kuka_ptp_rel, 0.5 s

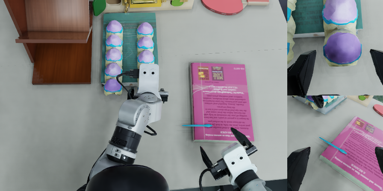R joints 23 -34 -33 -42 23 26 37, 242 -224 108, 88 34 -32, 43 -85 29, 82. L joints -78 -28 24 41 -2 62 38, 405 -61 57, 63 -4 -77, -7 -100 -1, 69. Camera 17 -2 854, 42 -5 -91, -3 -100 5

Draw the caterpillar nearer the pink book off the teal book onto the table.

L: PTP_REL {A1 -1.43, A2 1.63, A3 0.47, A4 6.82, A5 -0.13, A6 -5.15, A7 -1.14}
L: GRIP(68.9)
